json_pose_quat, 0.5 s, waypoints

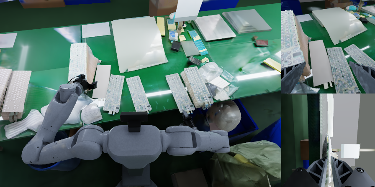R 347 -374 16, 97 24 0, 0 0 100, 5. L 450 293 283, 76 -23 -60, -27 -96 3, 83. Camera -198 -6 1216, 51 -3 -86, -2 -100 2
{"right": {"position": [0.347, -0.374, 0.016], "rotation": [0.437, 0.433, 0.558, 0.557], "gripper": 0.005}, "left": {"position": [0.450, 0.293, 0.283], "rotation": [0.074, 0.887, -0.117, 0.440], "gripper": 0.083}}

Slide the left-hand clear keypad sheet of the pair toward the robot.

{"right": {"position": [0.344, -0.374, 0.012], "rotation": [0.438, 0.435, 0.555, 0.558], "gripper": 0.022}}
